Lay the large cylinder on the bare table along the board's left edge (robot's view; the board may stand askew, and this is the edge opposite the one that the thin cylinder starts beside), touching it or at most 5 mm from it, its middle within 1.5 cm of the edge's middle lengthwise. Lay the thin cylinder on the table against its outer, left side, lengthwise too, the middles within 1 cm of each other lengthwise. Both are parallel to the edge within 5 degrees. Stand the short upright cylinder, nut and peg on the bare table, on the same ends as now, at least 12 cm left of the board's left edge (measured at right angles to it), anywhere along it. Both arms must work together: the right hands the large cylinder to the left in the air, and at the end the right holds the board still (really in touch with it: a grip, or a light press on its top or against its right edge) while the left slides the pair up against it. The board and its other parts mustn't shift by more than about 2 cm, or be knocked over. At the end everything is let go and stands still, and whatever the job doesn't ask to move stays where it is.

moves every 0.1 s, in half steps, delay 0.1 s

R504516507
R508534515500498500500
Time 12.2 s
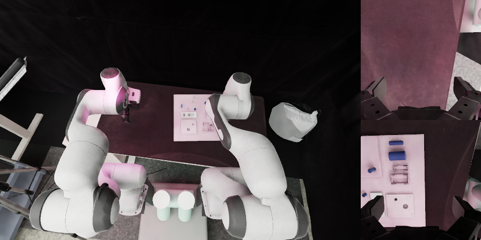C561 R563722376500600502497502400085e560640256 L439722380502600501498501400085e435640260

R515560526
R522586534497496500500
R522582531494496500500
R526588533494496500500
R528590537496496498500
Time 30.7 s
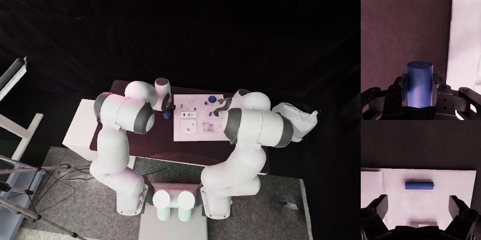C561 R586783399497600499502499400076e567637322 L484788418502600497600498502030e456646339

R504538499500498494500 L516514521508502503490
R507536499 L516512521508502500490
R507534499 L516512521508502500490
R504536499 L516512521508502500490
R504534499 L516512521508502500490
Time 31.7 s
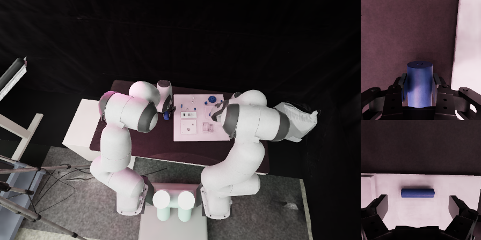C561 R586789398500600499502499400076e567640327 L483792419500600496600500503030e458648342

R503514503 L519498518508504500490
R503514503 L519498518508504500490
R503514503 L519498518508504500490
R503514503 L517498517508502500490
R501514501 L517498517508502500490
R501510501 L516500515507502499490
R501506501 L512500513507502499490
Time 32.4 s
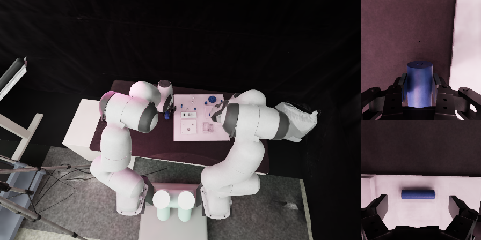C561 R586791398500600499502499400076e567640328 L484792419500600498600500502030e458649342

L511500512506502500490
L511500512
L511500512
L511500512
L509500510
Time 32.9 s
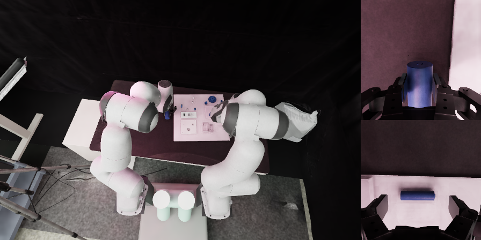C561 R586791398500600499503499400076e567640328 L484792420500600498600500502030e459649342

L509500510
L509500510
L508500509
L507500507
L507500507
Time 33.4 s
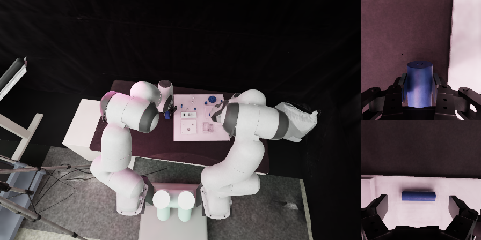C561 R586791399500600500503500400076e567640329 L485792420500600499600500502030e459649342

L507500507
L507500507
L507500507
L507500507
L505500506
L504500504
hold
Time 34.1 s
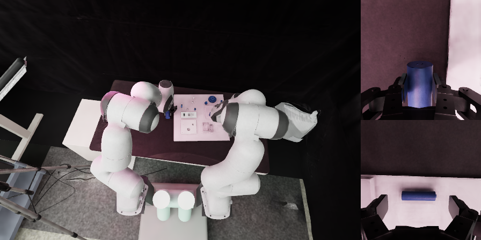C561 R586791399500600500503500400076e567640329 L486792421500600500600500501030e459649342

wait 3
L497506500
L497512500
L497514500
L499518501
L499518501
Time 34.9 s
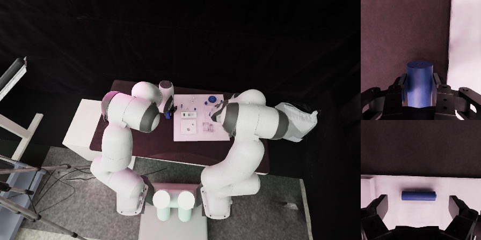C561 R586791399500600500503500400076e567640329 L485793421499600500600501501030e460650343

L500516503
L500514503
L501512501
L501510501
L501506501
